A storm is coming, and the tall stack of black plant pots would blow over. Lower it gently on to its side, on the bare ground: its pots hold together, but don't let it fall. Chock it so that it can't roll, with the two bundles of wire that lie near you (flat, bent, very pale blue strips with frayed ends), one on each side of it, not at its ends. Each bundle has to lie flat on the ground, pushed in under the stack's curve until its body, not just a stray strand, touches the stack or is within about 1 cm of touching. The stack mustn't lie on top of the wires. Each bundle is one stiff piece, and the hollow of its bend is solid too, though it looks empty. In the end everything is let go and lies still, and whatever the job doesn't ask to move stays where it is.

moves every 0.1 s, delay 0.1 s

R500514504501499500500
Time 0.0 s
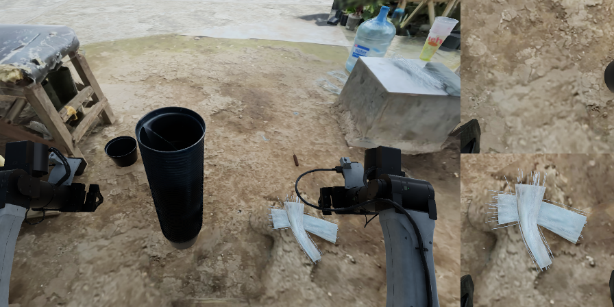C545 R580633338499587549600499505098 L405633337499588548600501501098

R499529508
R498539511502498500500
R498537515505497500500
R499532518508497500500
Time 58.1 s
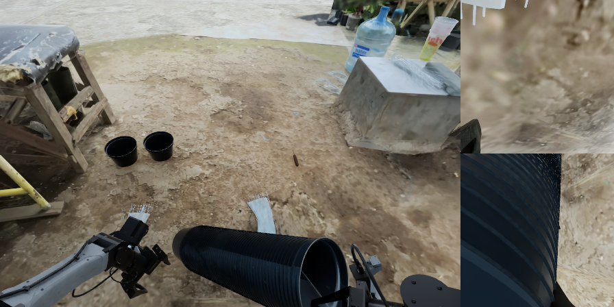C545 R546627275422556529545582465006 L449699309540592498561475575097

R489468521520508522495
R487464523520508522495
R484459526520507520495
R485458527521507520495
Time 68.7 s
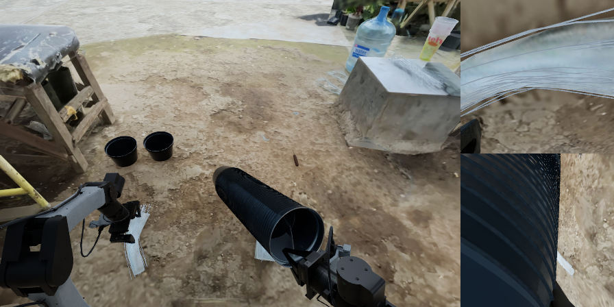C545 R540644309446542573521591463006 L418698348523597503492498600098

R471443524524495519495 L455502490495480508500
R470446525523494518495 L461503490496483507500
R470447526523495519495 L469503490496487507500
R470446525523495519495 L481502491496492505500
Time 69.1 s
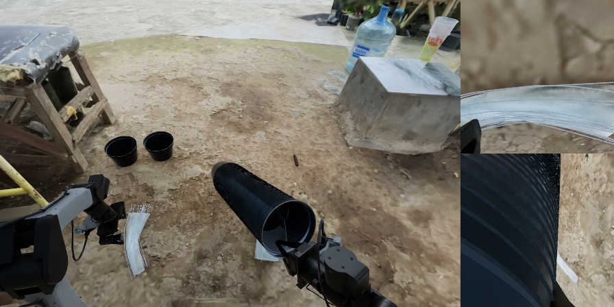C545 R537645315447542574522591464006 L408699348518598505476499597098

R470446524523494519495 L487502490496494504500
R472445523523495520495 L488502490496495504500
R472444522523495520495 L488502490496495504500
R471444521523494520495 L488502490496495504500
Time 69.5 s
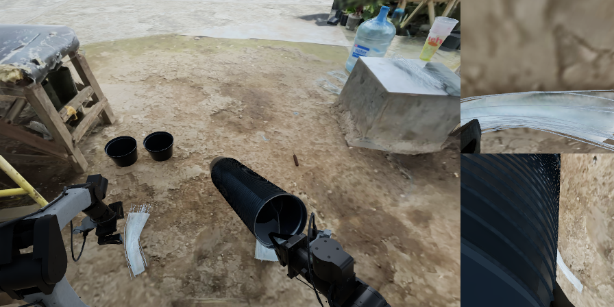C545 R533647321448540575521592466006 L407699348517598505475499597098

R471443521523495520495 L488502490496495504500
R470443521523495521495 L491502490496496503500
R470443520523495521495 L495501491497497502500
R470443519523494521495 L498501492497499501500
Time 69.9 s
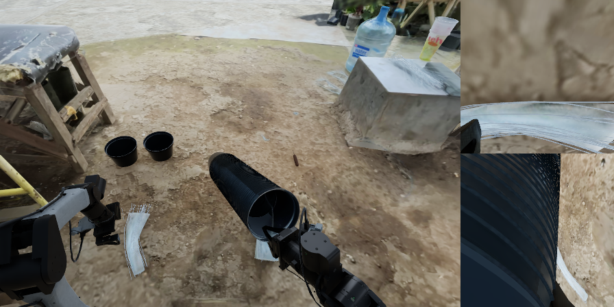C545 R529649327449539577521592467006 L404699347514599504471500596098

R469443518523494522495 L500499495
R468444518523494522495 L500498498
R467444517522494522495
R467444516522493523495 L500498501
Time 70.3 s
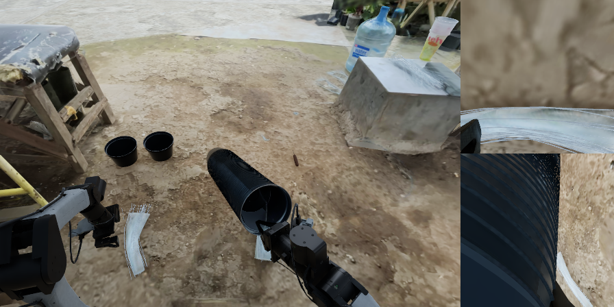C545 R525652333450537578520593469006 L404700345513599502470502595098

R468443513522493523495 L500498501
R471442509521493523495 L500498502
R471441506521492523495 L500498502
R472441505520492523495 L500498502
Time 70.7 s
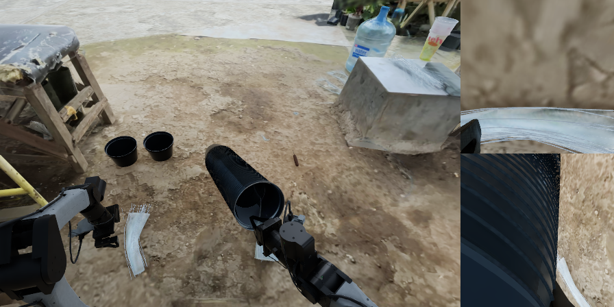C545 R522654337451535580519594471006 L404700345513599501470503595098

R472441505520492523495 L500498502
R472440504520492523495 L500498502
R474440502520491523495 L500498502
R474440501520491523495 L500498502
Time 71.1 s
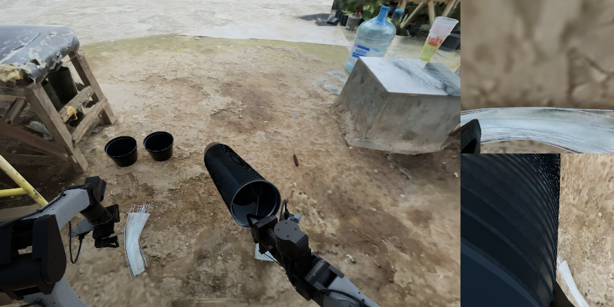C545 R520655339452534581519594471006 L404700345513599501470503595098

R473440502520491523495 L501498502
R474439501519491523495 L500498502
R475439499519491522495 L500498502
R477437497519490522495 L500498502
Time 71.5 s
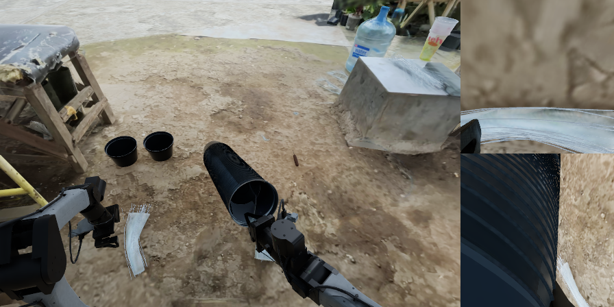C545 R518656341452533581518594472006 L404700345513599502470503595098

R478437497519490522495 L501499501
R478437497519490522495 L501499501
R478437497519490522495
R478437497519490522495
R479438497519490522495
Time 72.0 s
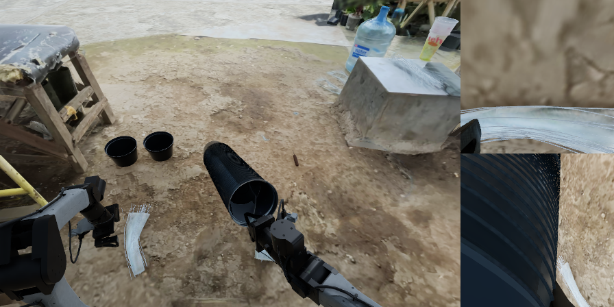C545 R518656341452533581517594472006 L404699345513599502470502595098

R479438498519491521495
R479438498520491521495
R478446496520492516495
R476453494521492512495
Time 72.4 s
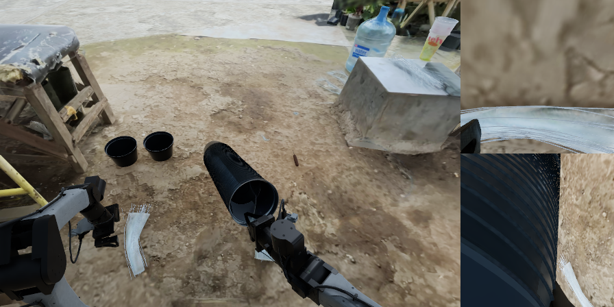C545 R518656341452533582516594471006 L404699345513599502470502595098

R474467491523493504495
R474478490523494497495
R474485490523495492495
R476489492522496490495
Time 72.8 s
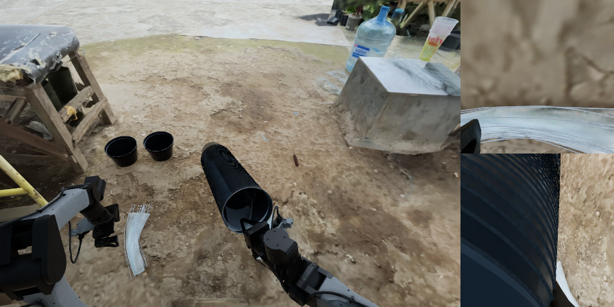C545 R515659337453533582527594478006 L404699345513599502470502595098

R478491494521497489495
R480491495519498488495
R481492496518498488495
R482495496517498487495
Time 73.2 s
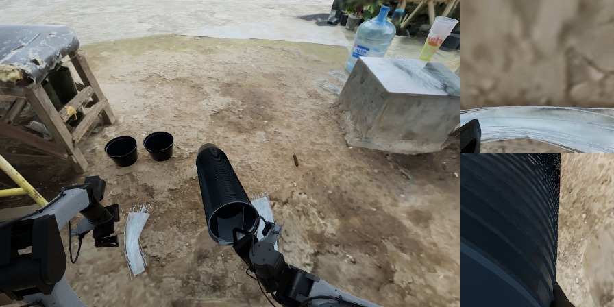C545 R509665332455534583548587490006 L404699345513599502470502595098

R483498496516498486495
R483502496514498485495
R484505496513498485495
R485509496512498484495
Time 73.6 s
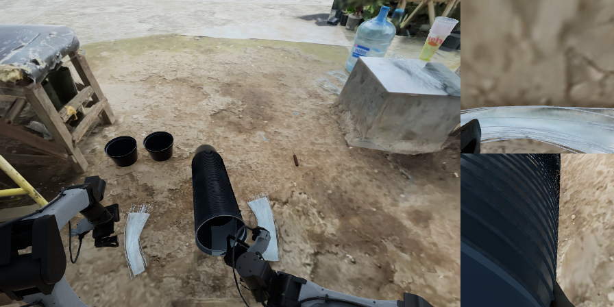C545 R505669328459536584568573502006 L404699345513599502470502595098

R486510496512499483495
R487512495512499482495
R487512495512499482495
R487512495511499482495
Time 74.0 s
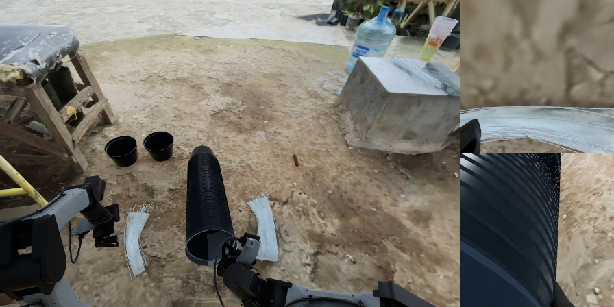C545 R502675325463536585583555513006 L404699345513599502470502595098

R487512495511500482495
R486513495511500482495
R488512495510501485495
R490511496509502488495
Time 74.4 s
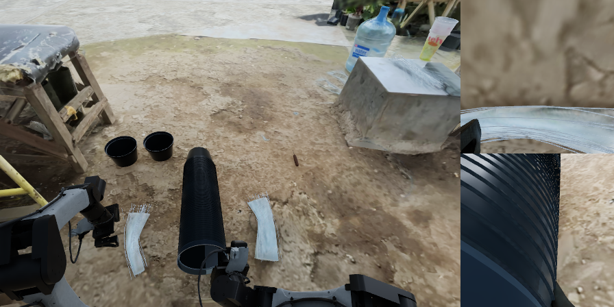C545 R499680322467535588593531522006 L404699345513599502470502595098

R492510496508502491495
R493510497508503492495
R493516496509504491495
R493522495510504489495
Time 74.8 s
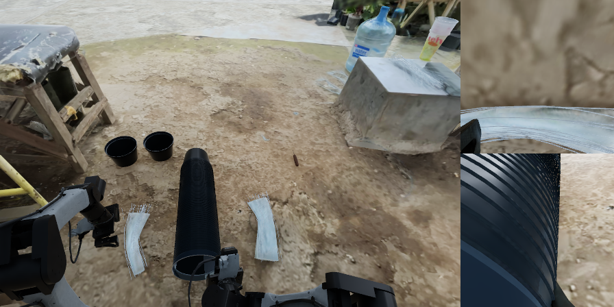C545 R496684320471533590596515526006 L404699345513599502470502595098

R496527496509505491495
R500529498507506493495
R504530500505506496495
R507532501504506496495
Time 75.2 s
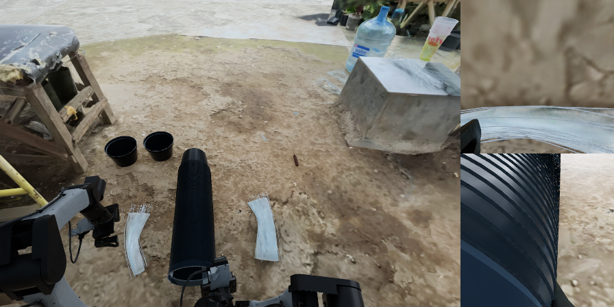C545 R493690318474528593597503526006 L404699345513599502470502595098

R509527502502505497495
R512528503501505496495
R514528503500505496495
R515530503500505496495
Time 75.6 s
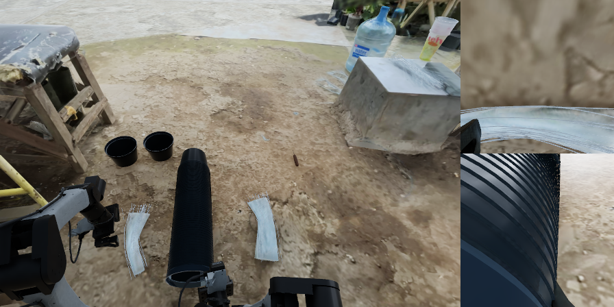C545 R491694318475524594597502525006 L404699345513599502470502595098

R517531502500505495495
R518531502500505495495
R519532502499505494495
R520532503499505493495
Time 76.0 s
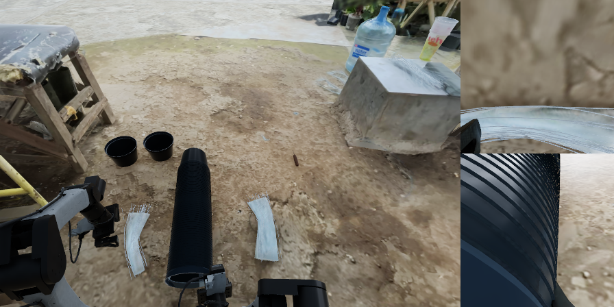C545 R490697317476522595597505524006 L404699345513599502470502595098

R522532503499504493495
R523532503498504493495
R523530503498504492495
R524529503498504491495
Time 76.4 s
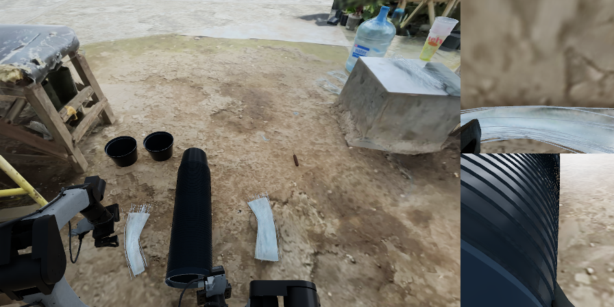C545 R490698317476520595597507523006 L404699345513599502470502595098

R524528503498504491495
R524528503498504491495
R524527503497503490495
R524527503497503490495
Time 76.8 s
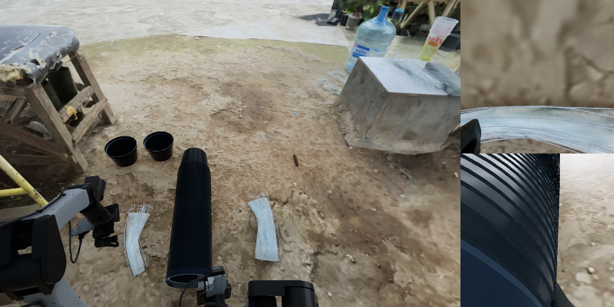C545 R490699317476519595597508523006 L404699345513599502470502595098

R523526502497503489495
R523526501497503489495
R522526501497502488495
R520524500498501487495
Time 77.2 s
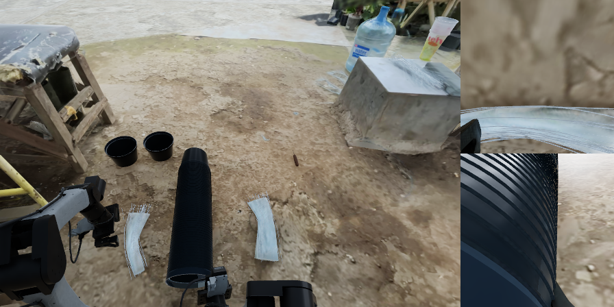C545 R490699318476519595597513522006 L404699345513599502470502595098

R518523500498500484495
R517522500498500483496
R516521500498500481496
R515520500498500481496
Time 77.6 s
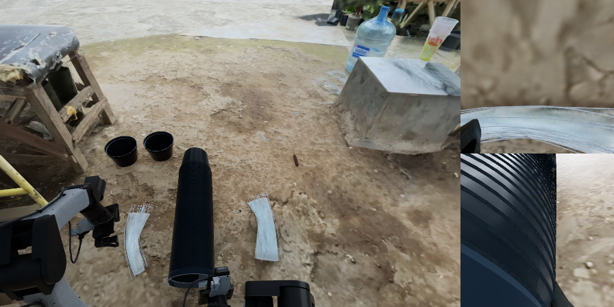C545 R491700318476518595596517521006 L404699345513599502470502595098

R514519500499500482496
R514519500499500482496
R509512500499500489540
R503505500500500495540
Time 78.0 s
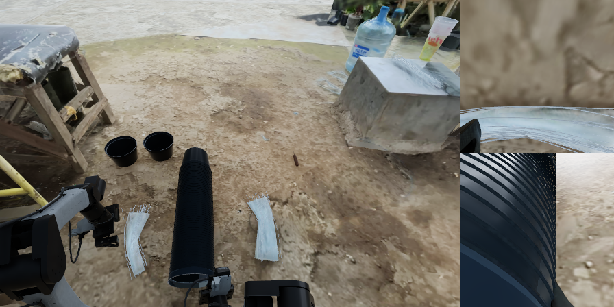C545 R492700318476519595596516521012 L404699345513599502470502595098

R500499500500500499540
R492488499502500506540
R491487496500500507540
R491487494498499508528
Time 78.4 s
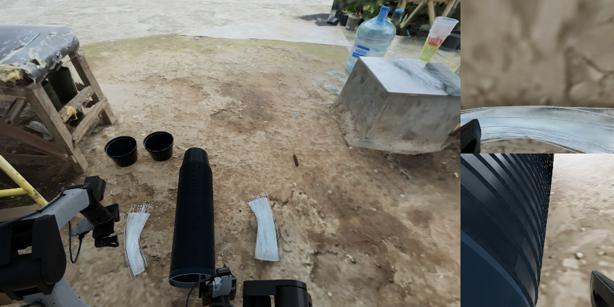C545 R493704318476522595597512522078 L404699345513599502470502595098

R490487488495498509512
R489484485492497510500
R489483479488496512500
R490484475486496512500
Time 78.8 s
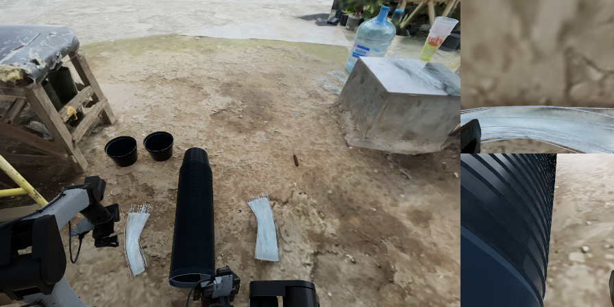C545 R492703315472526592595519523098 L404699345513599502470502595098

R492485473482497512500
R493485471480498512500
R495481471478501512500
R497478470476502512500
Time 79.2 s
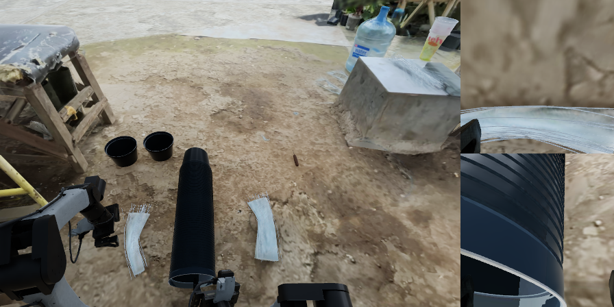C545 R490699308464539585591534523098 L404699345513599502470502595098

R502475471475505510500
R507473472475506508500
R512471475475508506500
R517469477475510504500
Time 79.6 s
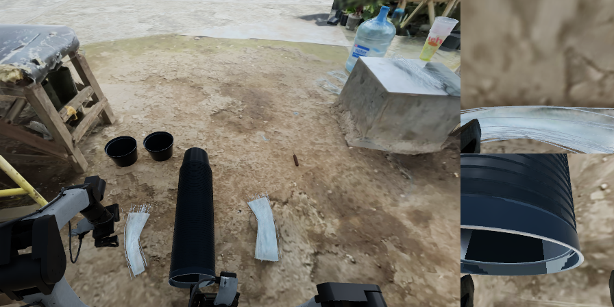C545 R490693300461556573587549509098 L404699345513599502470502595098

R521468484475513503500
R524467489476514501500
R529469498478517499500
R533470507479519497500
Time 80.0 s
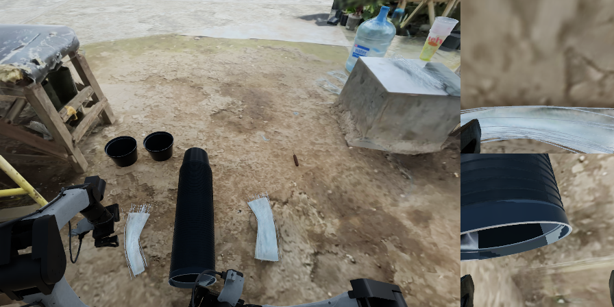C545 R493685295466572560584552486098 L404699345513599502470502595098

R535473515481520496500
R536475520483520495500
R536478525484519495500
R534480528486519495500
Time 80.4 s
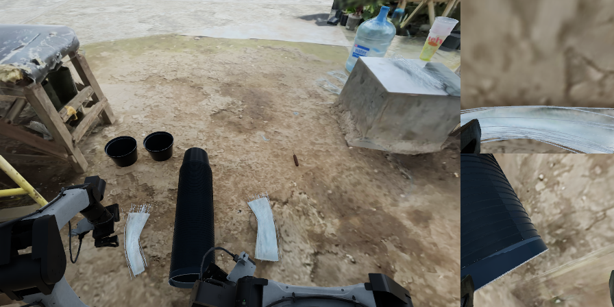C545 R501681302481585550579543457098 L404699345513599502470502595098

R526484519490513495500
R524489519490511495500
R526491522490511495500
R524490525491511496500
